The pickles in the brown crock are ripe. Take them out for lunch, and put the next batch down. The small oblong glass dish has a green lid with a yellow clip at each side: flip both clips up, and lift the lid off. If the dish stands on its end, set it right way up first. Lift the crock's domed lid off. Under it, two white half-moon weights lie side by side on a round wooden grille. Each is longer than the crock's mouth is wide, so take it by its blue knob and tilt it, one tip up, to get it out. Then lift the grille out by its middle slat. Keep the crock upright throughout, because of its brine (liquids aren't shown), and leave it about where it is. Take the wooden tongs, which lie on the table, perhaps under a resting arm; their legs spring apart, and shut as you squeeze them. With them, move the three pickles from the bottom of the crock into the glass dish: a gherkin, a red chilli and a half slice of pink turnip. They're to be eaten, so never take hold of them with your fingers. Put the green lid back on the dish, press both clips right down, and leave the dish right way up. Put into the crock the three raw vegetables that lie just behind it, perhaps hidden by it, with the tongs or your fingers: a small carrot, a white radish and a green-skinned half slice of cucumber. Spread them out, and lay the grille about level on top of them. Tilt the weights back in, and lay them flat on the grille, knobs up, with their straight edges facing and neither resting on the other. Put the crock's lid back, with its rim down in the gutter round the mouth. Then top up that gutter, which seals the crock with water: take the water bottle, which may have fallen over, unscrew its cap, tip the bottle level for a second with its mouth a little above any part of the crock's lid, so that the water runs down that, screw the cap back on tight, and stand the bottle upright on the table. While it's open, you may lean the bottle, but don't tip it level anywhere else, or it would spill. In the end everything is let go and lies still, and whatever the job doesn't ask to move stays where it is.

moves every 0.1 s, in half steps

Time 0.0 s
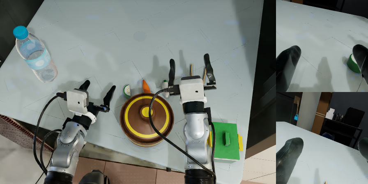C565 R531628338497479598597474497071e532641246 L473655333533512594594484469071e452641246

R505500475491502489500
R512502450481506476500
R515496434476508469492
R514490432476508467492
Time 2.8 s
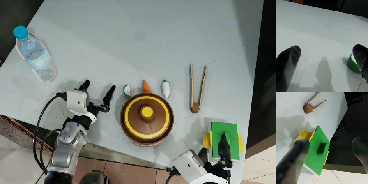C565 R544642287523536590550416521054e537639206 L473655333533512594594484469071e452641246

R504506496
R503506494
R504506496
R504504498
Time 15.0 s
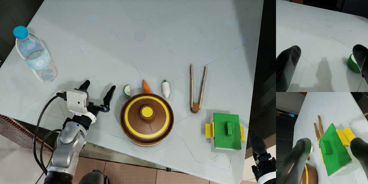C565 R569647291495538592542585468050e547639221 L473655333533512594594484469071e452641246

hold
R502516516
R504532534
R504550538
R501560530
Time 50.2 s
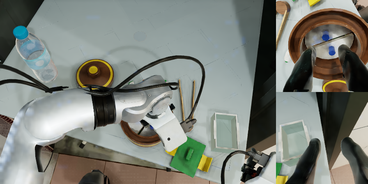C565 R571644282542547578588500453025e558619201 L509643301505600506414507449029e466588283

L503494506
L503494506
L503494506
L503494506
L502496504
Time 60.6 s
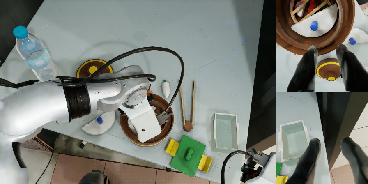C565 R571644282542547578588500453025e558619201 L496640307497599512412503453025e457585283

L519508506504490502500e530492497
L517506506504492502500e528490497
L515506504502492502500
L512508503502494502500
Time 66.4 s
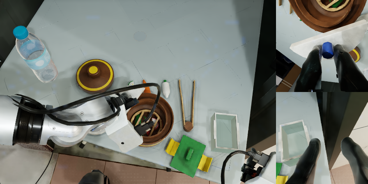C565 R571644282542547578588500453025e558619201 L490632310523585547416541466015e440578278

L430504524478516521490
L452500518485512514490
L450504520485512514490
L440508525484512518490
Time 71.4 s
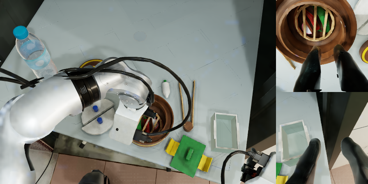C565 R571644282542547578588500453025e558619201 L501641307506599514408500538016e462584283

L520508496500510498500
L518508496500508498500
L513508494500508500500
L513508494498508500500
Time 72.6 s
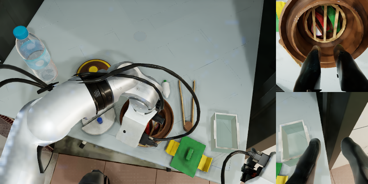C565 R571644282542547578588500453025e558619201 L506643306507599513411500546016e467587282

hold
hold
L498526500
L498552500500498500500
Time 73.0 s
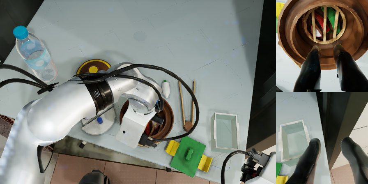C565 R571644282542547578588500453025e558619201 L505645306507599513411501546016e467588282

L500544500
L500540502
L500540502
L498542502500498500500
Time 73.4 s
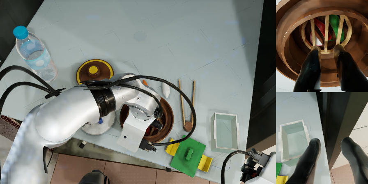C565 R571644282542547578588500453025e558619201 L505653305507599512411501546016e467592283

L498534504
L498530502
L498526502
L498522502
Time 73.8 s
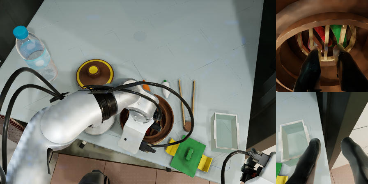C565 R571644282542547578588500453025e558619201 L505658306508599513411501545016e468595282

L500520502
L500520500
L498518500
L498518500
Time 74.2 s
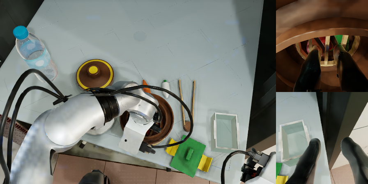C565 R571644282542547578588500453025e558619201 L505661306508599513411501545016e469597282

L498512500
L500508500
L500504500500500500484
L498504500500500502484
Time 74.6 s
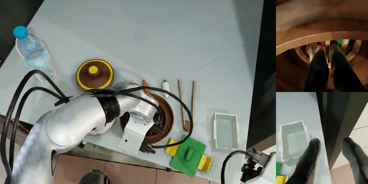C565 R571644282542547578588500453025e558619201 L505661306508599513411501545004e469598282

L498504498
L498504498
L498502496
L498504496
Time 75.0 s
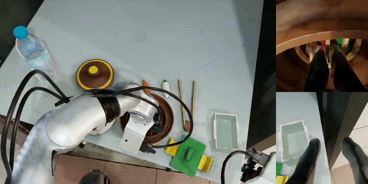C565 R571644282542547578588500453025e558619201 L505662306508599513411501545004e469598282

L500502496
hold
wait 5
R478506521498492500507 L500488498
R458514541498486500507 L500472500
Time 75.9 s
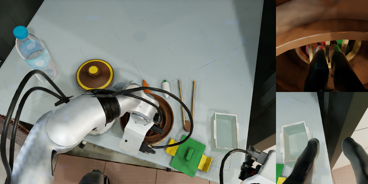C565 R569643284540546580589500455030e558620203 L505661306507599513411500545004e469597282

R449522548496482500500 L502462500
R449530544492482501507 L504448502
R447530546492482499507 L504442500
R449528544494482499500 L506442497
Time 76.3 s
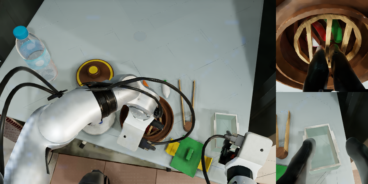C565 R560646293531547583594501465038e560623212 L505654307506599514411499545004e468593282

R447530546494482501506 L507440495
R445530549492482501505 L507436495
R449526546494482499500 L506438497
R449528544494482499500 L478448504498494496497
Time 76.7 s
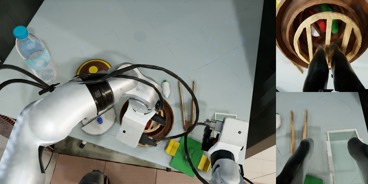C565 R550650303520549585597501476043e559628224 L504644307506599514411499545004e466587282

R447528546494482499500 L451456512500486496497
R447524548496480498500 L439460513500484496497
R449524546496480498500 L441468511500484496497
R449524546496482498500 L437474513500484496497
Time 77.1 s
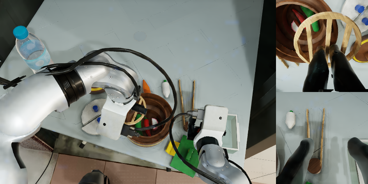C565 R540654311510551585599502487043e557631233 L492638310505599514406500535004e456583283

R445522551496482498500 L431476516500482496497
R465516532498488496500 L459486507500488498497
R485508514500494496500 L457492507498488498497
R494500505 L445494512498486498497
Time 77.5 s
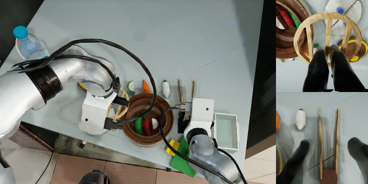C565 R535657316505553585600500493043e554632238 L482636312503599515403499526004e448581282

R495494507 L426490519500480496497
R495494507 L453492513500488498497
R495492507 L451496514502488498497
R496492504 L444500517500486498497e469512492
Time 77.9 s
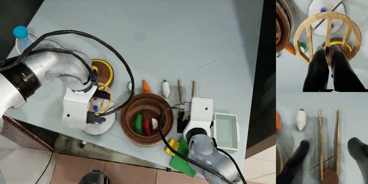C565 R535657316505552585600500494043e554632239 L471635314503599514401500517004e442581280

R498494504 L424500521502480498497
R498496502 L454496517502488498497
L456506517504488498497
L452524518502488498497
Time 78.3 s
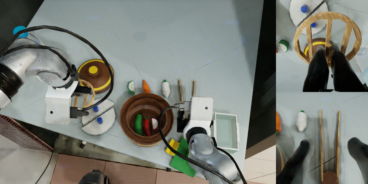C565 R535656317505552585600500494043e554632239 L460638317501599514400500507004e437584279

L436536521502484498497
L440544523504484498497
L444550521504484498497
L450554520504486500497
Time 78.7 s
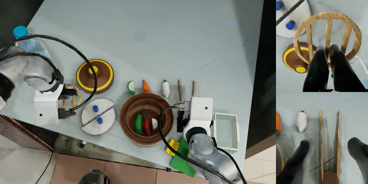C565 R535656317505552585600500494043e554632239 L450647319501599513400501498004e435589279

L468532518504492500497
L472536517504492500497
L468544516504492500497
L461550515502490500497
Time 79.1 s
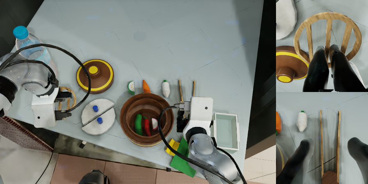C565 R535656317505552585600500494043e554632239 L445656321501599514400502494004e436594279

L465540514504492502497
L473534511504492502497
L481530508
L489524507
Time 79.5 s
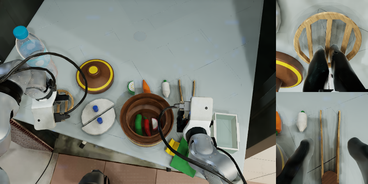C565 R535656317505552585600500494043e554632239 L442662322501599515400502490004e438598280

L489518505
L489516505
L491516505
L488514503
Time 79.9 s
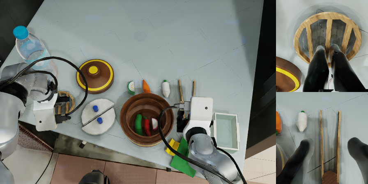C565 R535656317505552585600500494043e554632239 L441666322501599515401502490004e440601281

L488512503
L492510503
L492506503500498502514
L490502503500498502507
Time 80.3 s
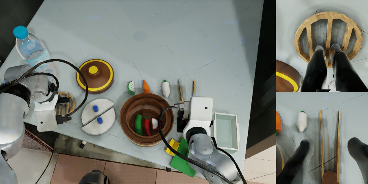C565 R535656317505552585600500494043e554632239 L442668323501599515401503490010e442602281

L488500501
L488498499
L492498501
L494498501
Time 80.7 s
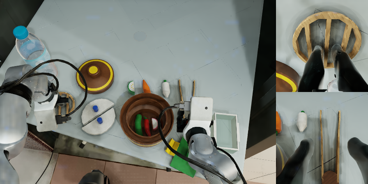C565 R535656317505552585600500494043e554632239 L441668323501599515401502489011e443602281

L494498501
hold
hold
hold
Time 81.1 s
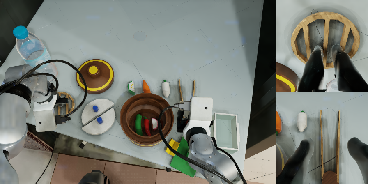C565 R535656317505552585600500494043e554632239 L440668323500599515401502490011e443602281

hold
R503520510
R504538518
R508546519498502500500
R508540517
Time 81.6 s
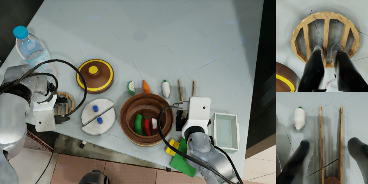C565 R535662319505552585600501494043e552634240 L440668323500599515401502489011e442602281

R506530515
R505526511
R505520509
R503518508
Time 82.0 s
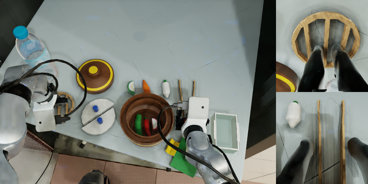C565 R535666321505552585600501494043e550635241 L440668323500599515401502489011e442602281

R503516508
R501512506
R503512506
R501512508
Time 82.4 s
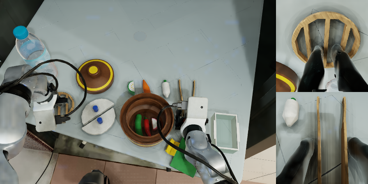C565 R535668322505552585600501494043e549635242 L440668323500599515401502489011e442602281

R501508506500500498482
R500504504500500498482
R500506498498500498490
R502506498
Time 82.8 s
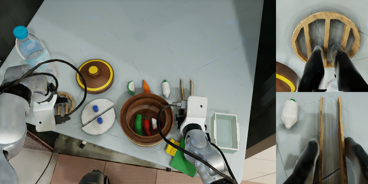C565 R535668323505552585600501494028e549635242 L440668323500599515401502489011e442602281

R502506498
R500506498
R500506498
R500506498
R500504496
R500504496
R500504496
R500504496
R500504496
R500504498
R500504498
R502504498
R502504498
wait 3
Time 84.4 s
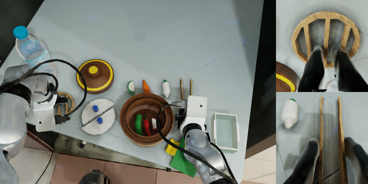C565 R535668323505552585600500494027e549635243 L440668323500599515401502489011e442602281

R498462496497496492500 L498474500
R495422494494490485500 L498448500
R486398498493482477500 L506424497
R479390506497476474500 L513416492
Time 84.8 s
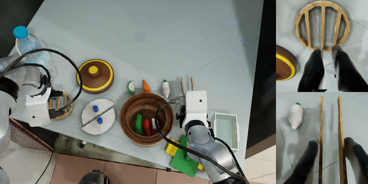C565 R536661321506557582600490499027e552631244 L439659324499599517401501488011e438597280

R478402503495474470500 L513410490
R480408500492474469500 L511408491
R482408500494474466500 L509444491
R484410498492474467500 L505478493
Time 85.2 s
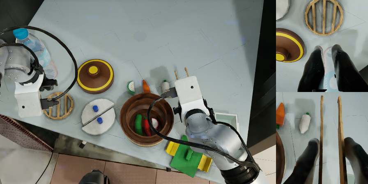C565 R532645320505562578593468519027e555622254 L440643323499599516401501489011e437588279

R485414496492474467500 L503500494
R483418496492474469500 L504502498
R483428496490474469500e499422540 L506502499
R484434498490472469500e498414534 L504502500
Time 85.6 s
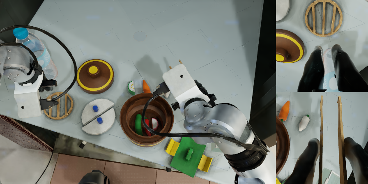C565 R530632319506566575579450537027e554610262 L440643323500599516401501489011e437588279

R483446496488472469500
R481458494487472471500
R483462496489474471500
R486468498489472471500
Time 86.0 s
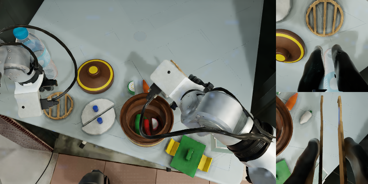C565 R527625317505572569559442556027e553596265 L440643323500599516401502489011e437588279

R488476499491472471500
R488478501493470471500
R482482504493468473500e487428491
R481484506495466474500
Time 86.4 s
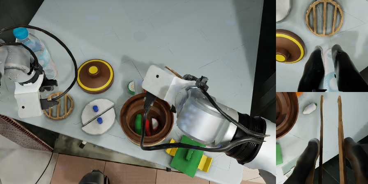C565 R525623316507576564539438569027e551585265 L440643323500599515401502489011e437588280

R480490504493466475500
R480492504493466475500
R478486504493464475500
R476486505493462475500
